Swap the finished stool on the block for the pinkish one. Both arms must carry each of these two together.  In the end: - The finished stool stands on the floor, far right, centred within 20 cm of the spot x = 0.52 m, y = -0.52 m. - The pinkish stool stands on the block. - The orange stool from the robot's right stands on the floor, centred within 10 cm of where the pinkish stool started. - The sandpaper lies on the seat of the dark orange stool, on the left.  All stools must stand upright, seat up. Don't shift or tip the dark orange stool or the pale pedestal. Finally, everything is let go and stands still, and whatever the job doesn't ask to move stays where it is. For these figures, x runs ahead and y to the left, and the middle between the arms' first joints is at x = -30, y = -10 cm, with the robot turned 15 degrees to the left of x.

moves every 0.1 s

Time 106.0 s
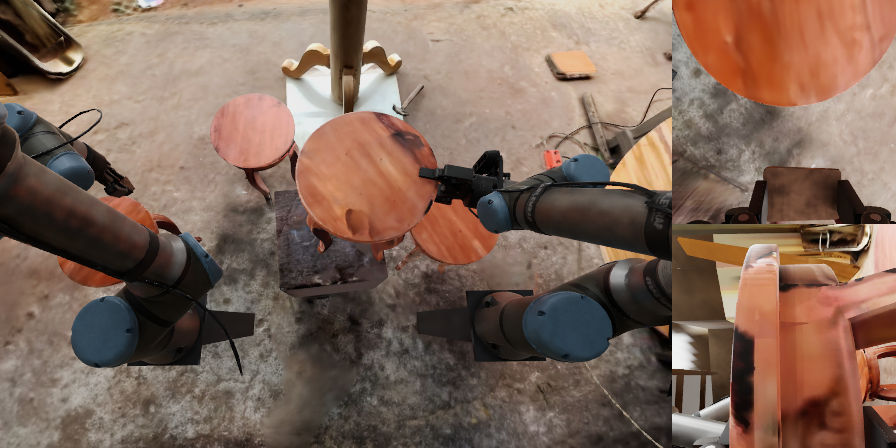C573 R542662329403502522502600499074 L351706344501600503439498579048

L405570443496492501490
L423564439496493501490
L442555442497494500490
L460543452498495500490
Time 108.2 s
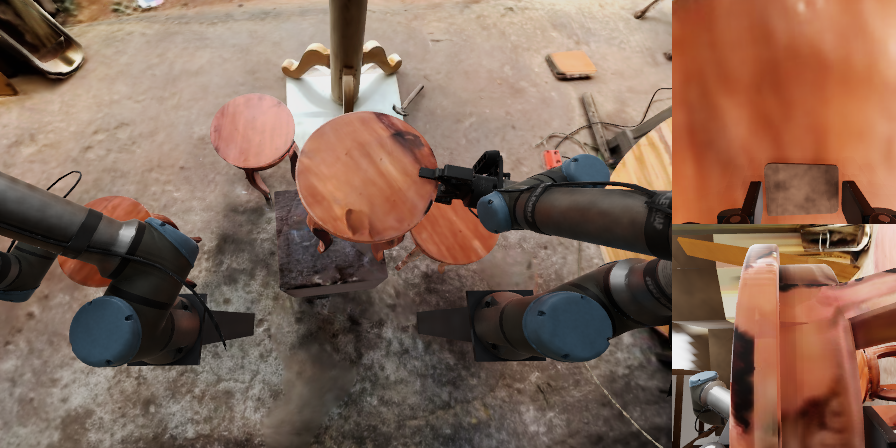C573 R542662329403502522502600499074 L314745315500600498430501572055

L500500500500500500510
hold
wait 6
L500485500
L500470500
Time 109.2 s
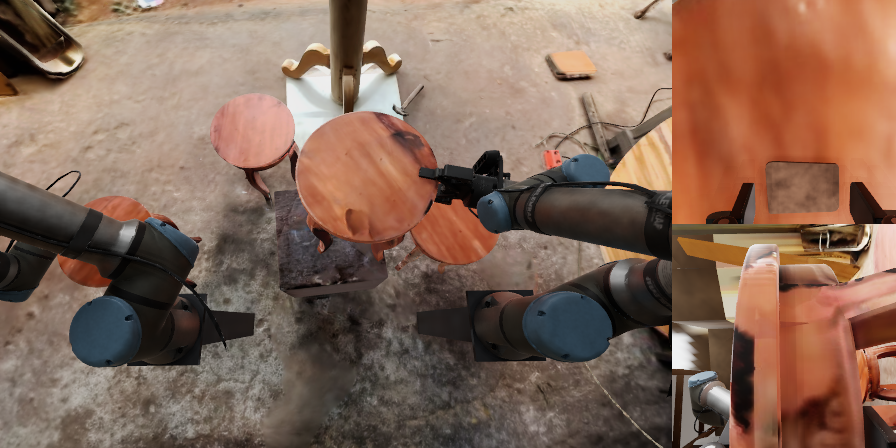C573 R542662329403502522502600499074 L315743315500600498430502572064

L499450500500500500523
L499442500500500500523
L499457500500500500522
L500478500500500501510
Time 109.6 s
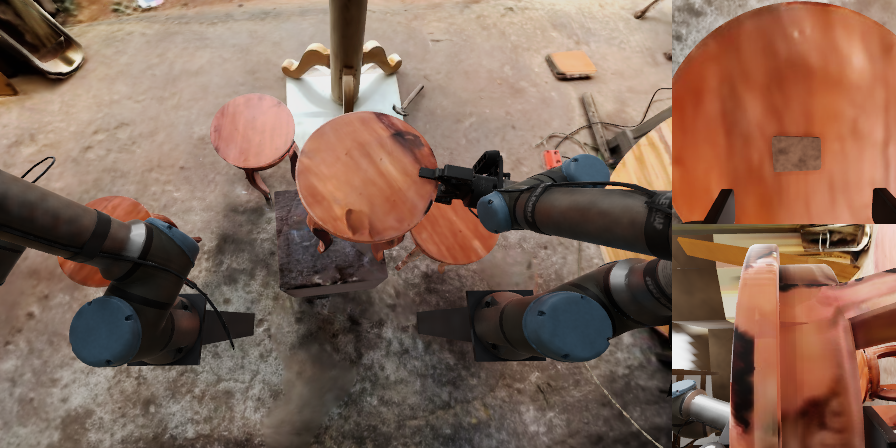C573 R542662329403502522502600499074 L314726315500600498430502572087

L500496500
L500497500
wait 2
L503498505501500499500
L511496520503501497500
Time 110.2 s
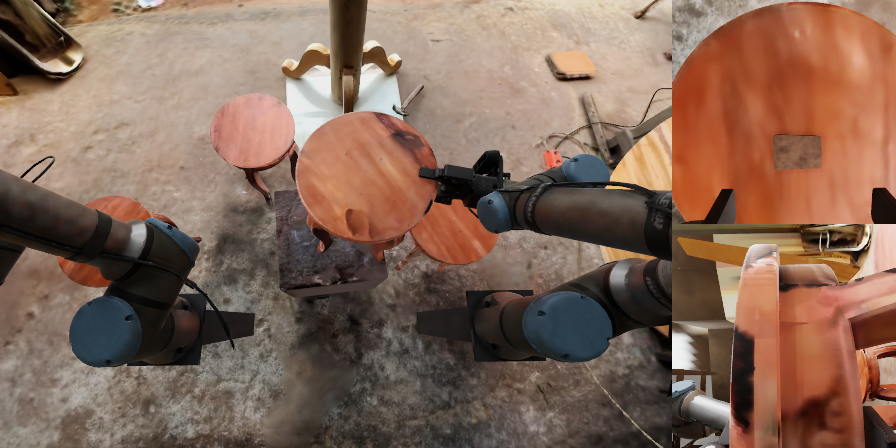C573 R542662329403502522502600499074 L315725316500600498430502572087

L525493541506503493500
L542488562509504490500
L560481577511505486500
L580472587512505482500
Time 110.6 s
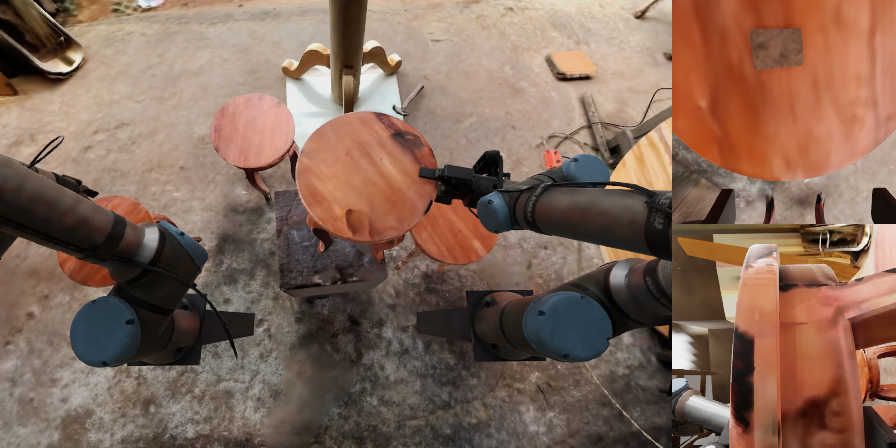C573 R542662329403502522502600499074 L332721339515599509434503575087

L599462591511506478500
L619451589509506474500
L581465556505504483500
L591458549504504481500
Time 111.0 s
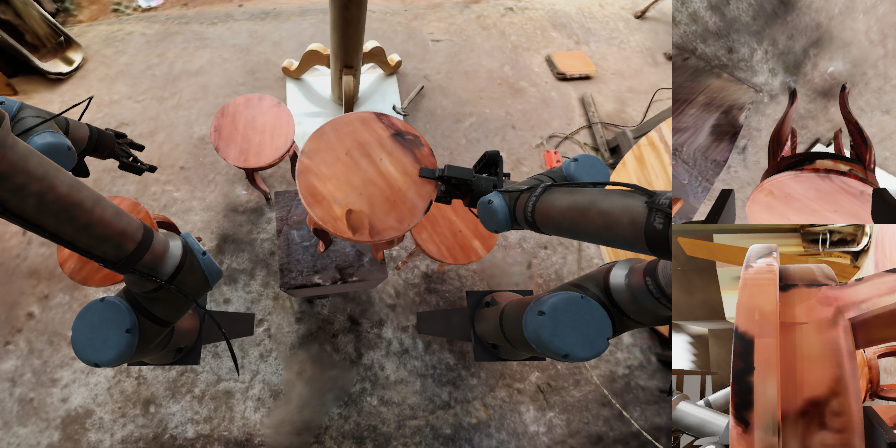C573 R542662329403502522502600499074 L368707366541590517441512580087

L612446546502504477500
L599451540501504480500
L603445529498504479500
L619433522495504476500
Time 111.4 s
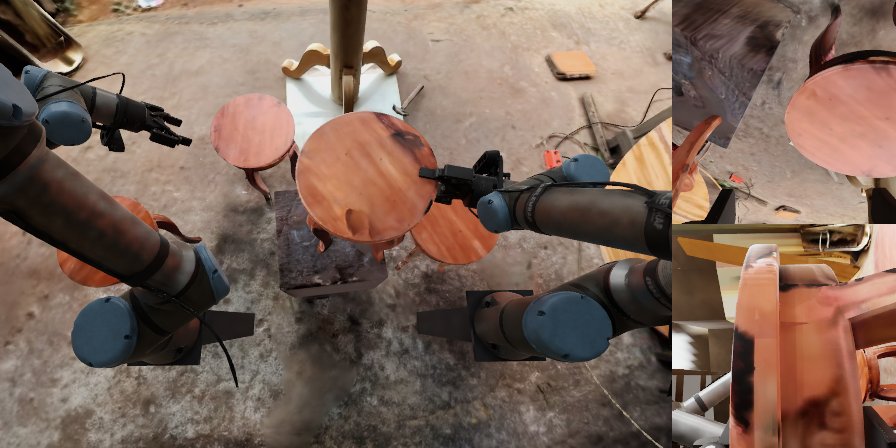C573 R542662329403502522502600499074 L398692377560578515448524582087

L605440519496504479500
L601439507494503481500
L611430497491504479500
L597437497492504482500
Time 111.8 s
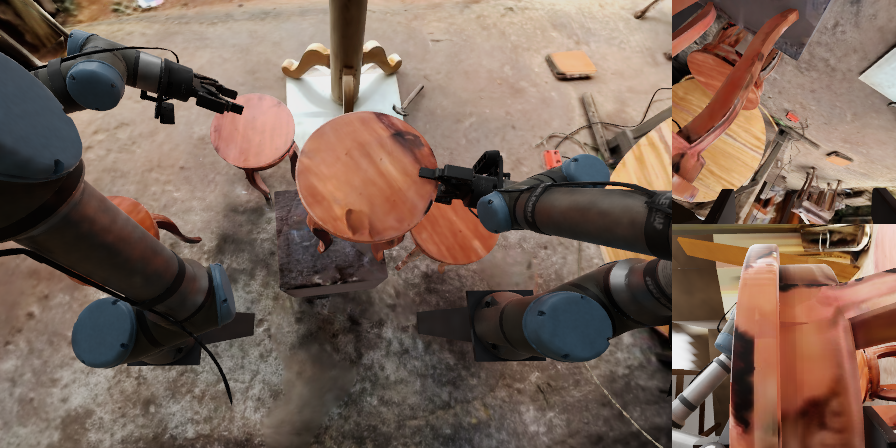C573 R542662329403502522502600499074 L447663382583555504465547581087

L587439489490504483500
L590435482488503483500
L615415473484504479500
L595425470485504483500
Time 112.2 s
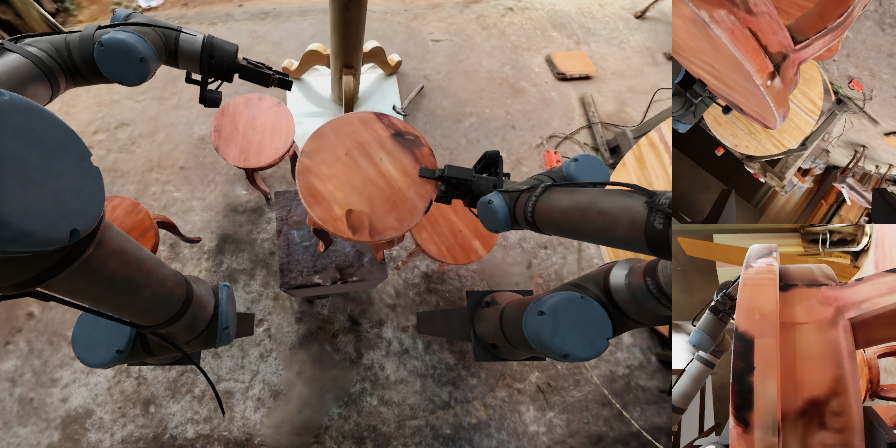C573 R542662329403502522502600499074 L481638375594535493481566573087

L574438472487504487500
L554454476490503490500
L532472485493501494500
L514487493497501497500
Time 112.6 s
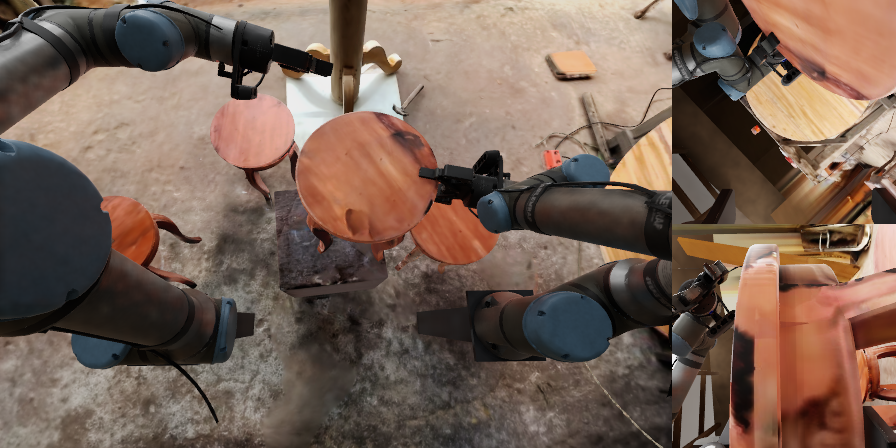C573 R542662329403502522502600499074 L500623367597522486492576565087

L503496499
hold
hold
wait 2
L504499497
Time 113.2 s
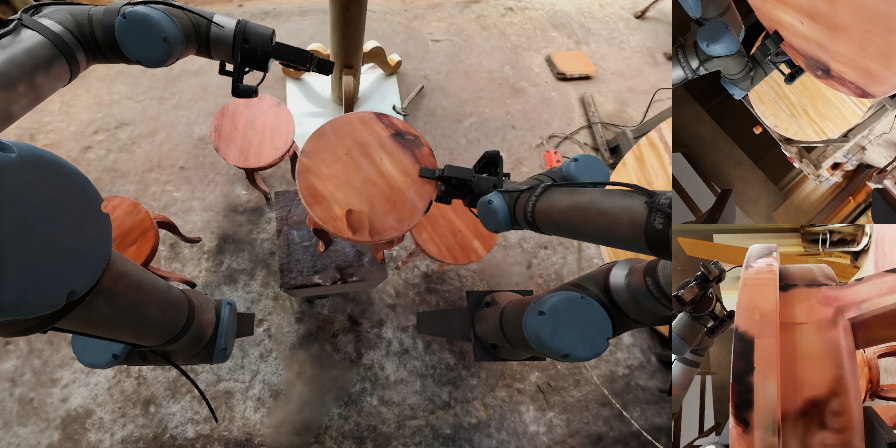C573 R542662329403502522502600499074 L500622367597522486492576565087

L512495488497500498500
L525489475494501494500
L537482462491501491500
L546478451489501489500
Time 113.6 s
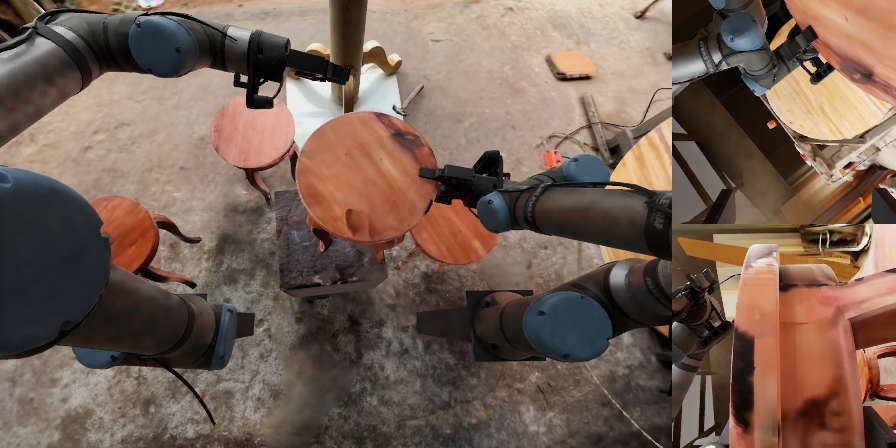C573 R542662329403502522502600499074 L510618357598513483499581559087

L550476441486500488500
L552477434483500488500
L551479428481499489500
L549484424479497491500
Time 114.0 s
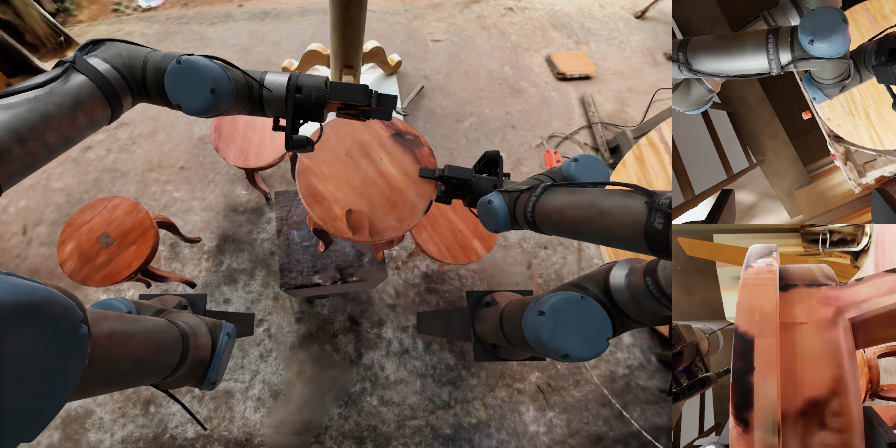C573 R542662329403502522502600499074 L528610333598495483511591539087

L543492421478495493500
L535502420477494496500
L526512420478493500500
L517523420479492505500
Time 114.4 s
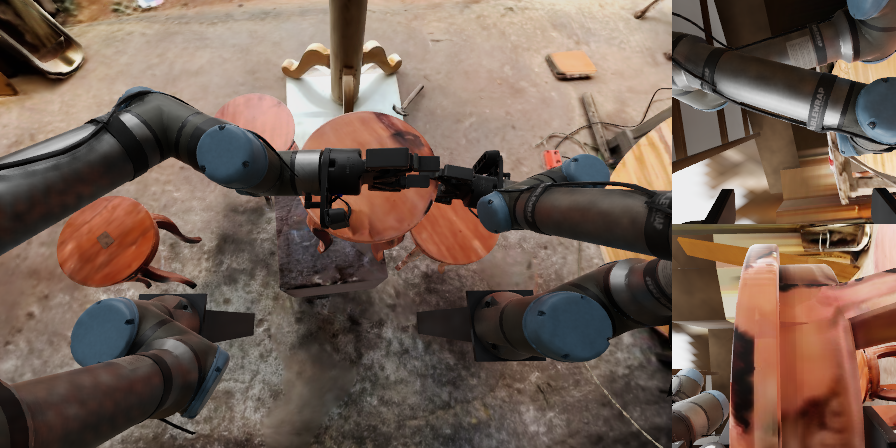C573 R542662329403502522502600499074 L541612304599488494512598513087

L507534421480492509500
L496543423482492512500
L485549427485492515500
L475553431489492517500
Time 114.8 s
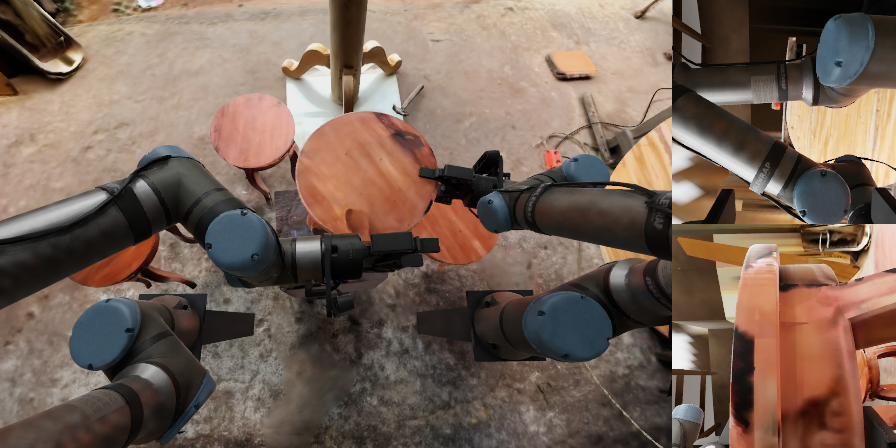C573 R542662329403502522502600499074 L540625280600501504499600493087

L467555437492493518500
L461554444494495518500
L458550452496496518500
L459543461498497516500
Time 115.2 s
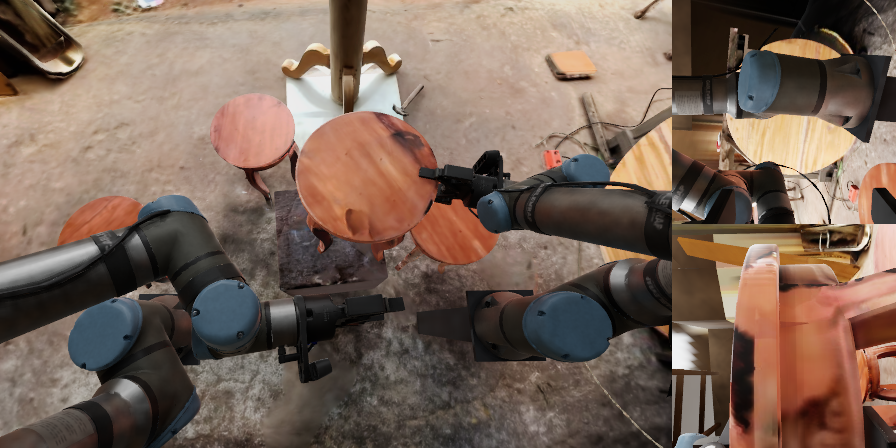C573 R542662329403502522502600499074 L525647257596528511474595483087

L464535469500497514500
L471526479500498510500
L482515487500499506500
L491507495
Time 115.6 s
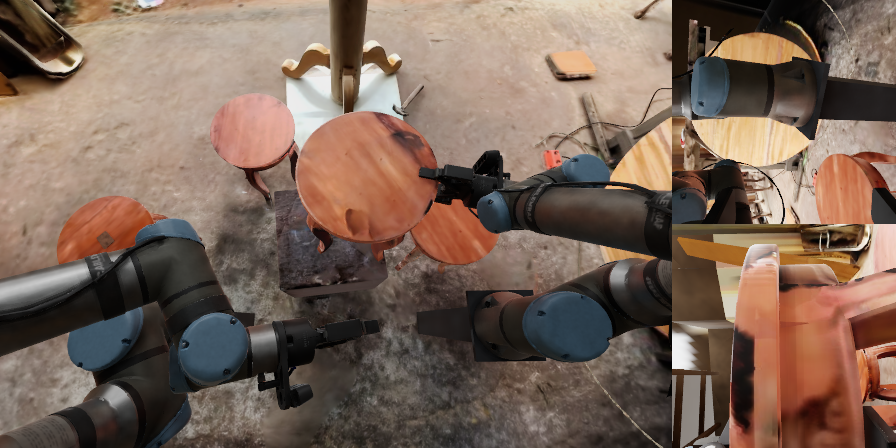C573 R542662329403502522502600499074 L516656250591539513464592482087

L498501498
hold
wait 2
L500500503501499500500
L502503509503497500500
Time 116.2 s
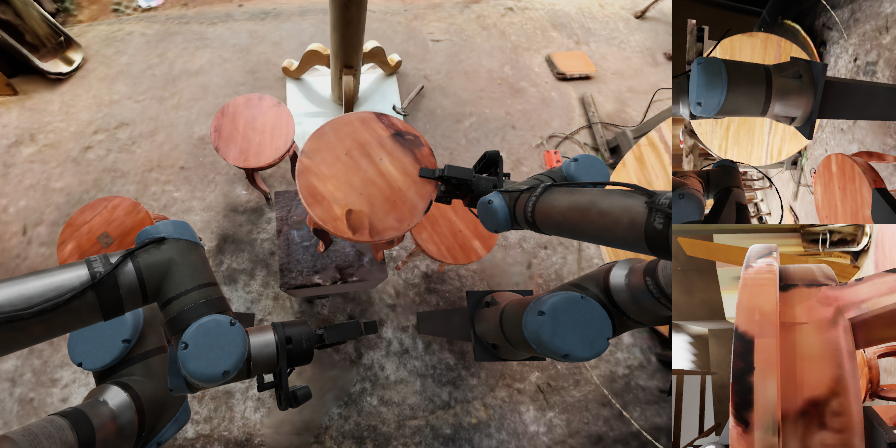C573 R542662329403502522502600499074 L515656250591539514464592483087

L504505518505493499500
L505508527507490498500
L503509534508487497500
L501510539509484496500
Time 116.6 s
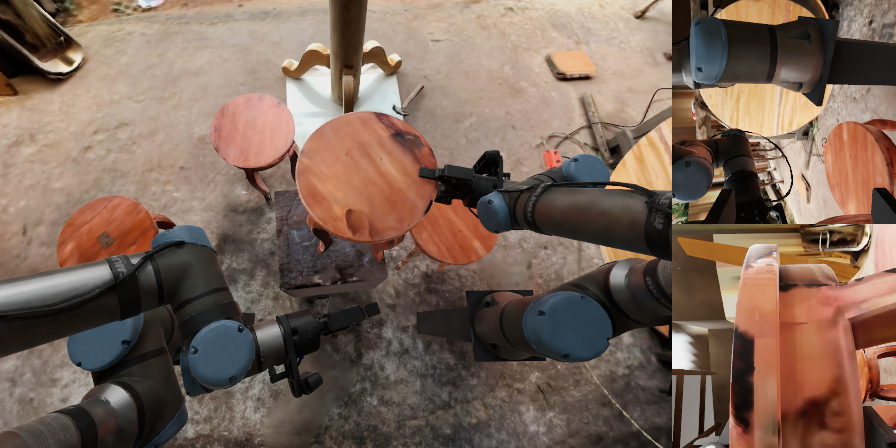C573 R542662329403502522502600499074 L517658258590535526468594486087

L499509542510482495500
L495508542510480494500
L490506541510479494500
L484505538509478493500
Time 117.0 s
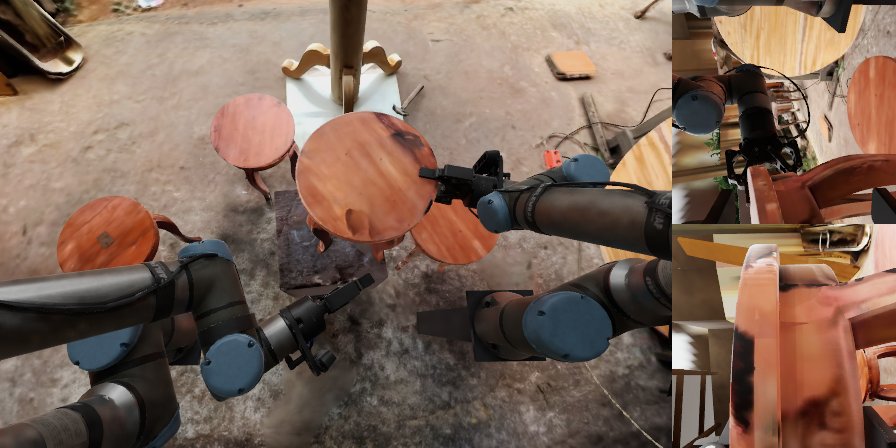C573 R542662329403502522502600499074 L516660274582524551477597492087

L479504535508478492500
L475505531507479491500
L472505526506480492500
L471505521504481492500
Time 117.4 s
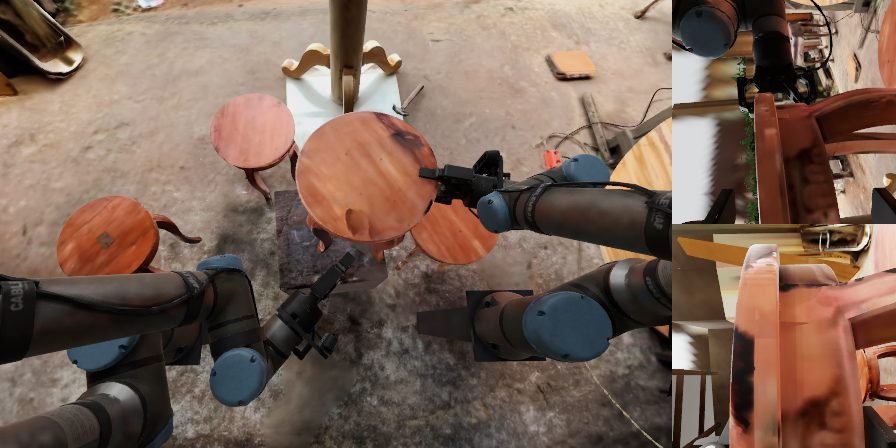C573 R542662329403502522502600499074 L506662287565508576491600497087

L472505515503483493500
L475505511502486494500
L480505507501490496500
L487503504501494498500
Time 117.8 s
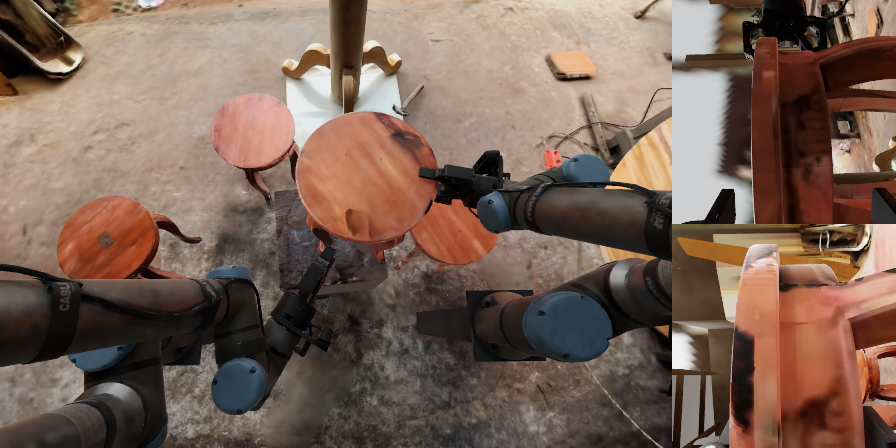C573 R542662329403502522502600499074 L498663291552502586499600499087

L494502501
L498501500
hold
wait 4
L503500505
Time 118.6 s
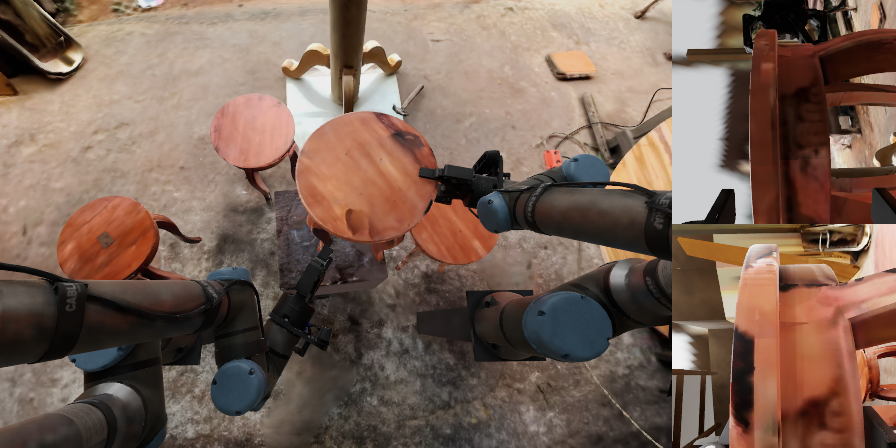C573 R542662329403502522502600499074 L497663291550501586499600499087

L506500510
L509499514
L510499514
L507499509
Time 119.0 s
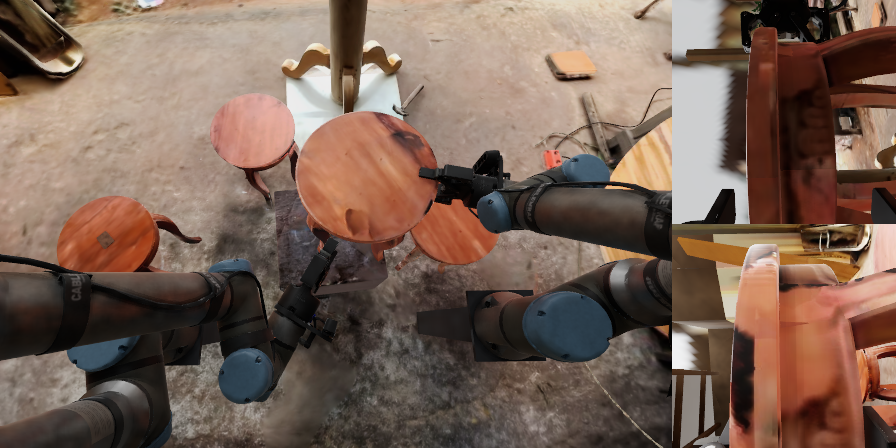C573 R542662329403502522502600499074 L500663295551501586499600499087

L507499510
L507499511
L510499514
L510499514
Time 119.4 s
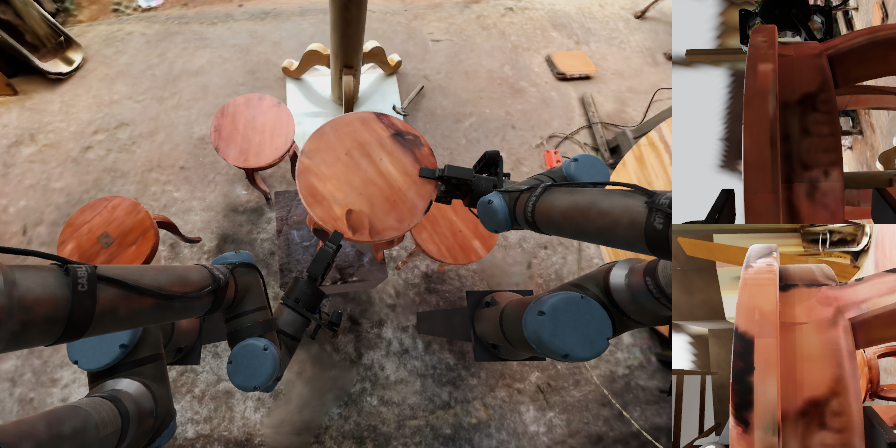C573 R542662329403502522502600499074 L502663299551501586499600499087

L507499509
L506499510
L506500510
L508499514
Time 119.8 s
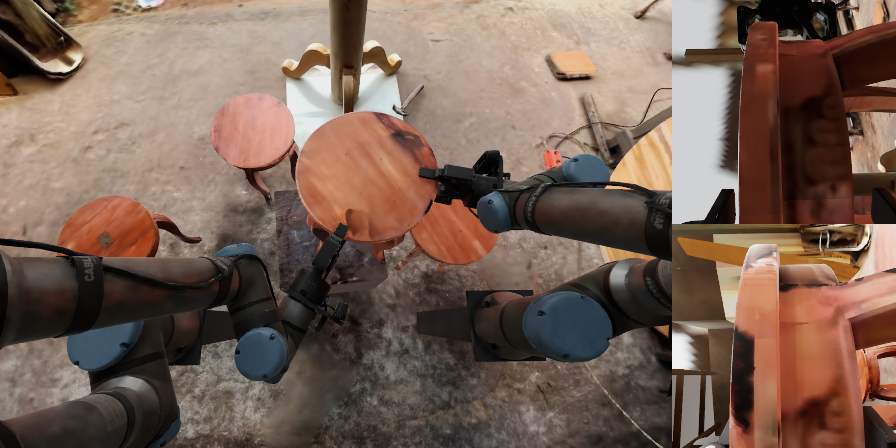C573 R542662329403502522502600499074 L505663303551501586499600499087

L507499513
L505499510
L504499508
L505499508
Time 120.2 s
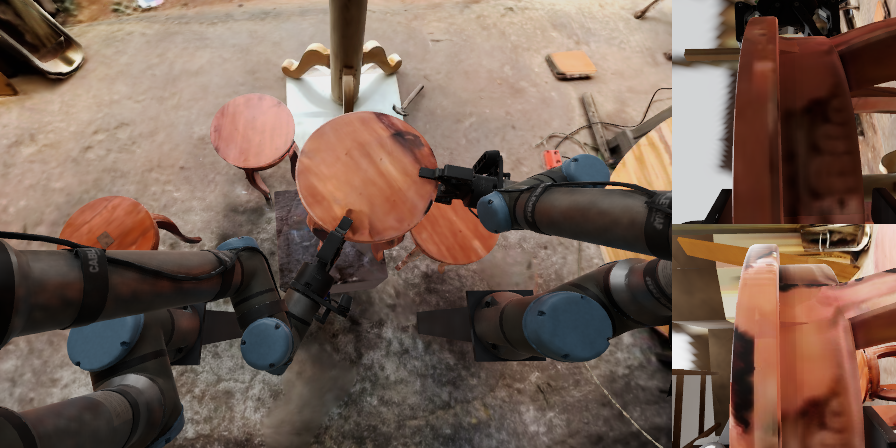C573 R542662329403502522502600499074 L507663306551501586499600499087

L504499506
L502500503
L500500500499500500460
L500500501499500500460
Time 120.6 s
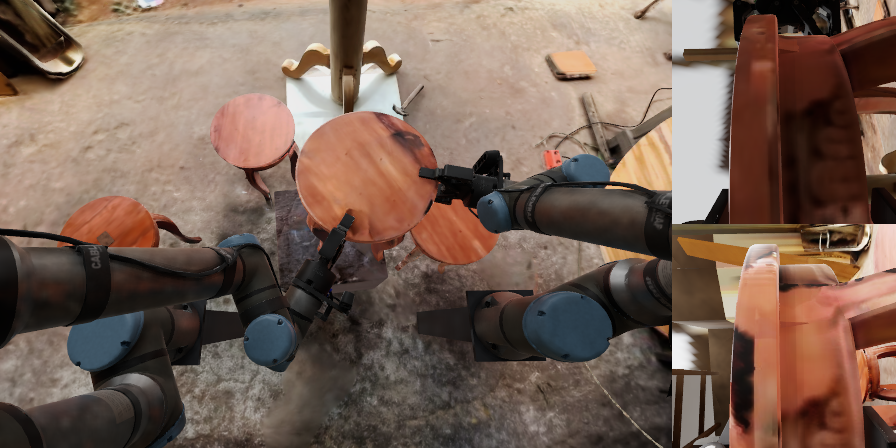C573 R542662329403502523502600499074 L508663307551502586498600499080

L500499501500500499460
L500498501500500499460
L500498501500500499460
L500499501500500500460
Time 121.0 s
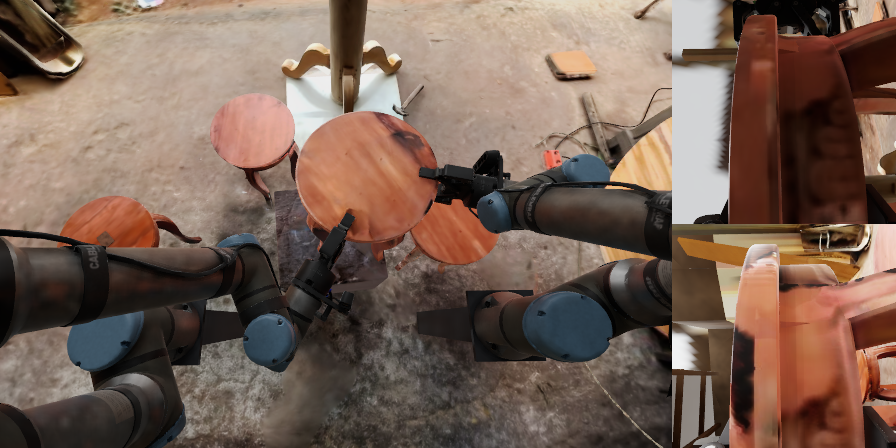C573 R543662329403502523502600499074 L508663307551502586499600498074

hold
hold
hold
hold
R500494500 L500492501
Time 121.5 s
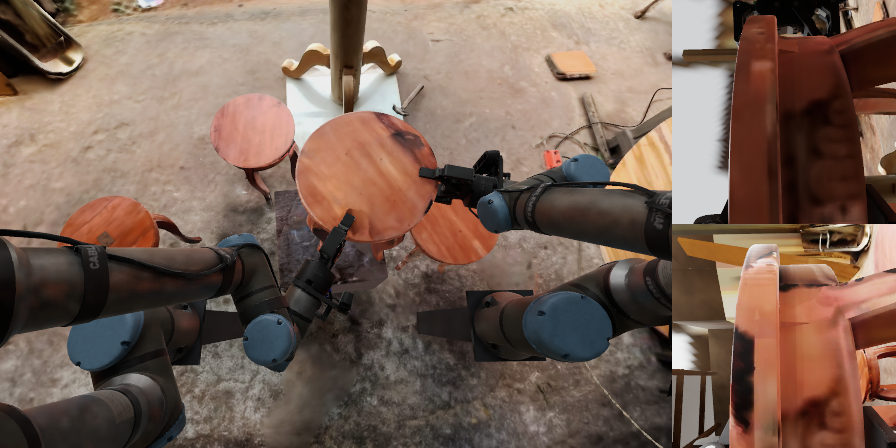C573 R543662329403502523502600499074 L508663307551502586499600498074

R500488500501500500490 L500486501
R501479503 L501477504501500501490
R502475506503501500490 L502474508502500502490
R501482506 L502480507
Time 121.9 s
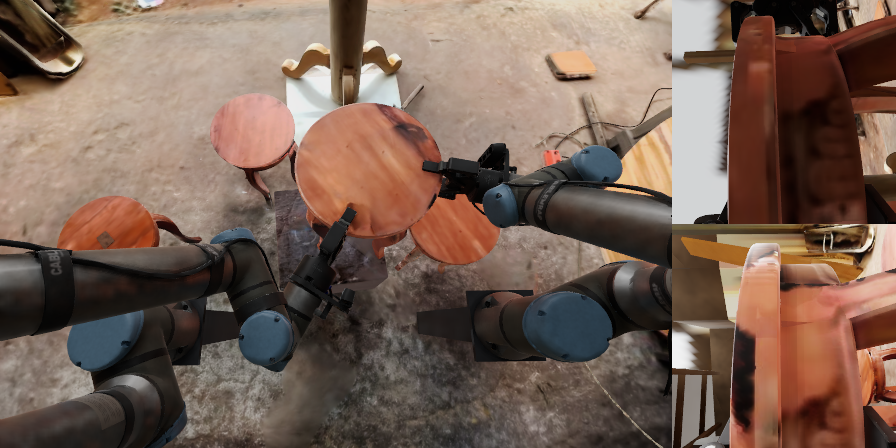C573 R543655330403502523502600501074 L508656308551502586497600500074

R500492502 L501490504
L501498501
L501498501
L501498501
L501498501
L501498501
L501498501
R502500505 L502497507
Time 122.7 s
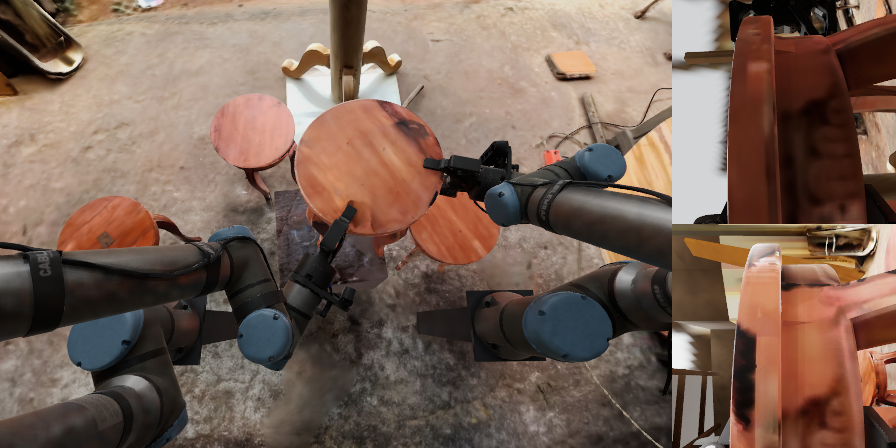C573 R543654331403502523502600502074 L508655309551502586496600500074

R503499510500501500490 L503497513500501499490
R505499514 L504496518500502499490
R504499514500502500490 L504497517
R504499513500502500490 L504496517500502500490
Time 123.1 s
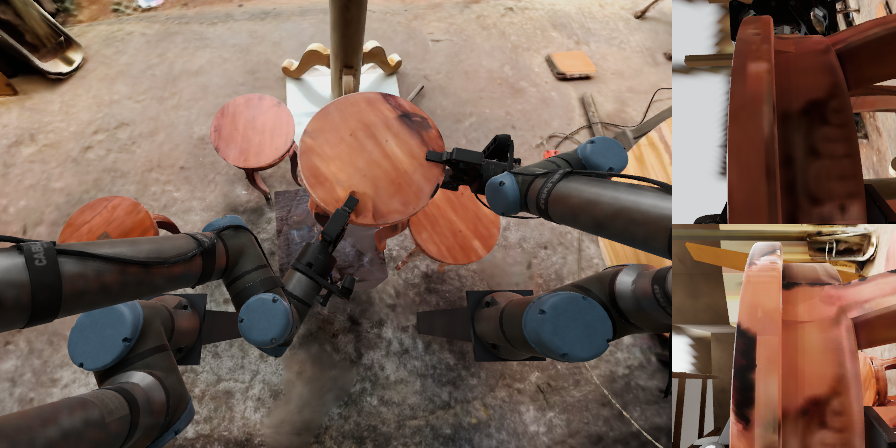C573 R544654336403501525502600502074 L509655314553502585497600500074

R504499513 L504496517500502500490
R504499512500502500490 L503496516
R504500512 L504497515501502500490
R504500513500502500490 L503497516
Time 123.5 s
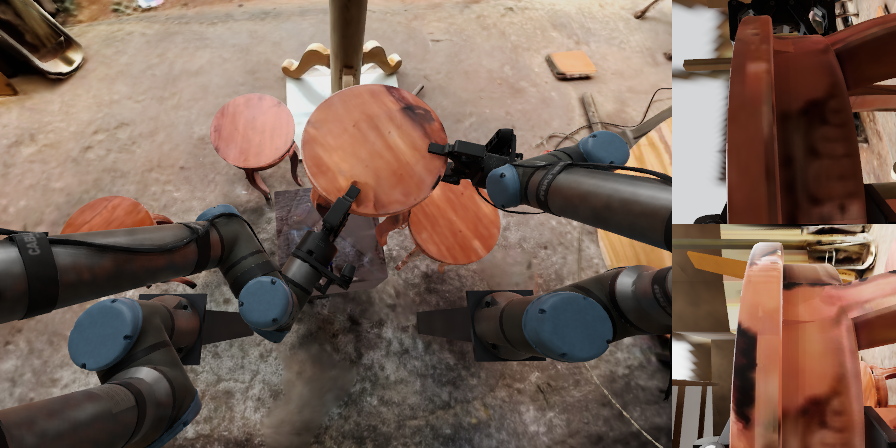C573 R546654340404501527502600502074 L510654319555502584496600500074

R505500514 L504497518501502500490
R505501514500502500490 L504498518500502499490
R505501514500502500490 L504498518
R504501514 L504498517500502499490
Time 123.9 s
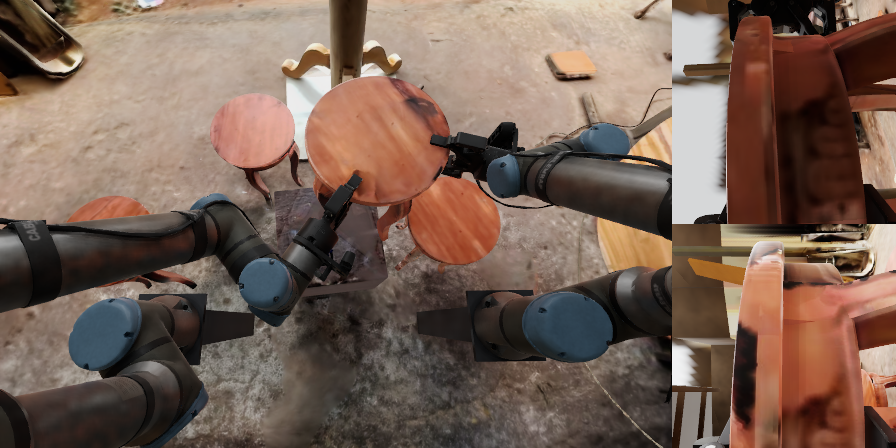C573 R548654345405501530502600502074 L511654325557502582496600500074

R504500514500502500490 L504497517
R504501513 L504498517501502500490
R504501513500503500490 L504498517
R504500514 L504497517501502500490
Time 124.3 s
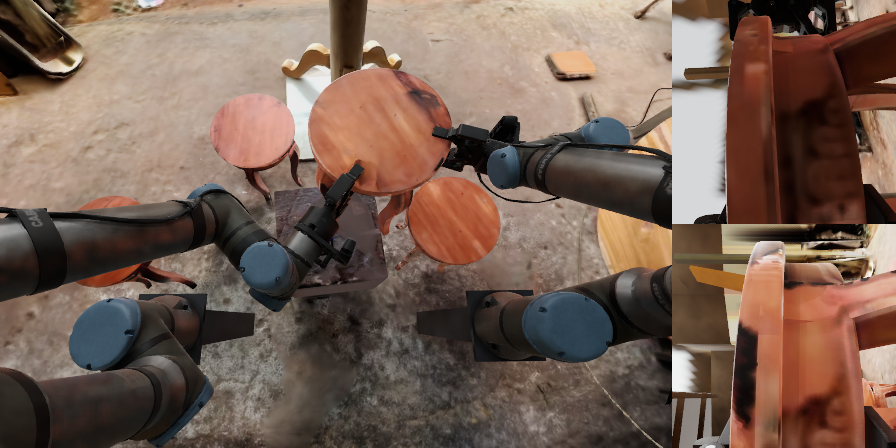C573 R549654350405501532502600502074 L512654331558502581496600500074

R504500514500502500490 L504497517
R504500514500501500490 L504497518500503500490
R505501513500502500490 L504498517
R504501513 L504498517501503500490
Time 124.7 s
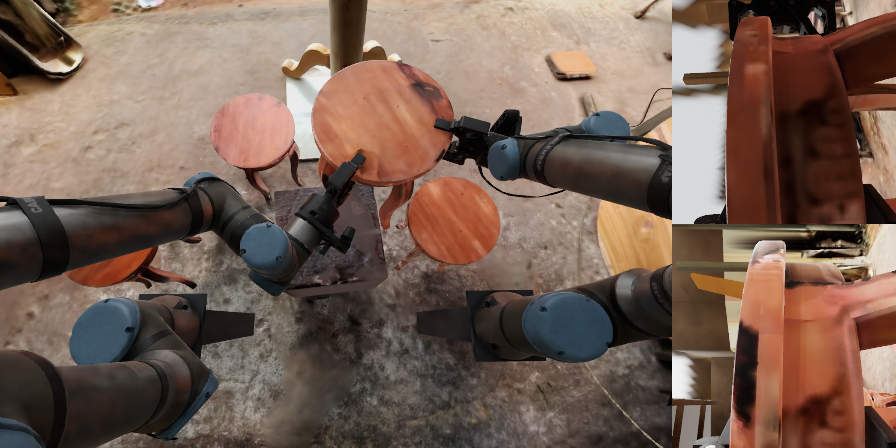C573 R551654355406501534502600502074 L513654337561503579496600500074

R504501513500502499490 L504498516
R504500514500502499490 L504498517
R505500514500503500490 L505498517500502500490
R505501515 L504498518
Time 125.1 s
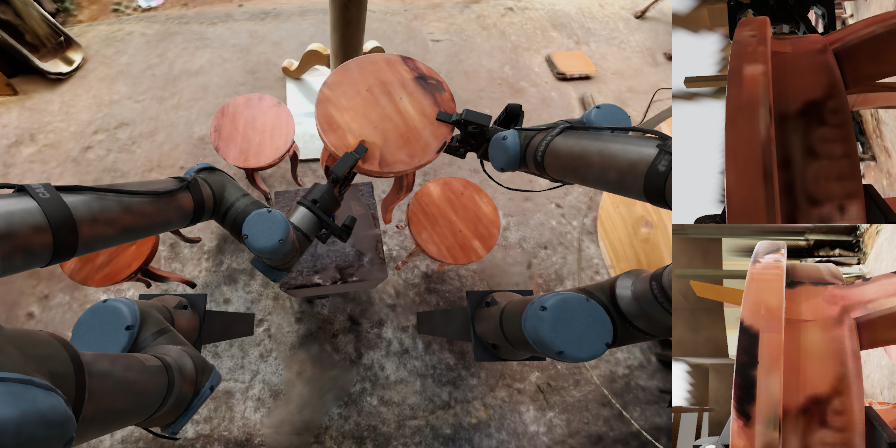C573 R552654359407502537503600502074 L514654343562502578496600501074

R504501514500502500490 L504498517500503500490
R504500514 L504498517
R504500514500502500490 L504498517501502499490
R504500514 L504498517501502500490
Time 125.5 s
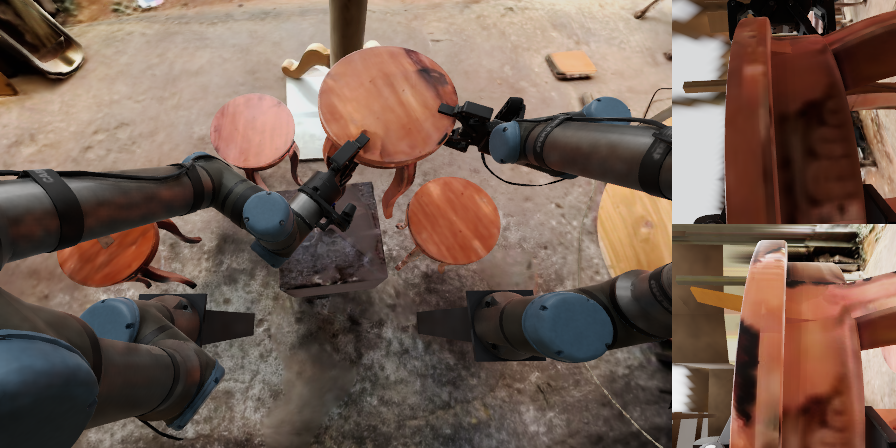C573 R554654364408502539503600502074 L516654348564502577496600501074

R504501514500502500490 L504498517
R504500514500502500490 L504498517500502500490
R504501514500503500490 L504498517500502500490
R504500514 L504498517501503500490
